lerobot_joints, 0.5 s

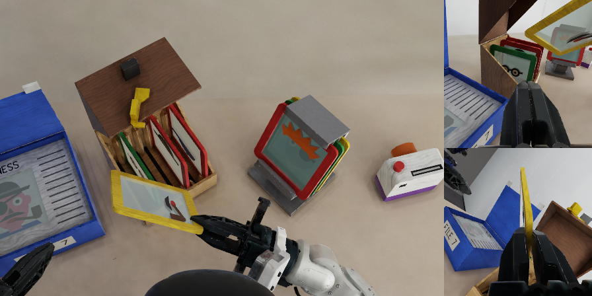R joints -24 -38 36 -13 8 -34 15, 226 40 190, 22 94 25, 69 -33 64, 5. L joints 36 32 49 -32 -57 17 -55, 185 235 163, 85 -52 -3, -51 -85 12, 0. Camera -3 -3 859, 45 3 -89, 7 -100 1
{"right_j1.pos": -24.3, "right_j2.pos": -38.4, "right_j3.pos": 36.1, "right_j4.pos": -12.8, "right_j5.pos": 8.2, "right_j6.pos": -34.0, "right_j7.pos": 15.4, "right_grip.pos": 6, "left_j1.pos": 36.3, "left_j2.pos": 32.1, "left_j3.pos": 48.7, "left_j4.pos": -32.1, "left_j5.pos": -56.6, "left_j6.pos": 17.3, "left_j7.pos": -54.5, "left_grip.pos": 0}

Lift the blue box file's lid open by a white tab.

{"right_j1.pos": -24.7, "right_j2.pos": -40.0, "right_j3.pos": 37.5, "right_j4.pos": -12.8, "right_j5.pos": 51.4, "right_j6.pos": -30.2, "right_j7.pos": 33.5, "right_grip.pos": 0, "left_j1.pos": 15.1, "left_j2.pos": 39.9, "left_j3.pos": 31.0, "left_j4.pos": -19.1, "left_j5.pos": -63.8, "left_j6.pos": 19.2, "left_j7.pos": -70.2, "left_grip.pos": 15}
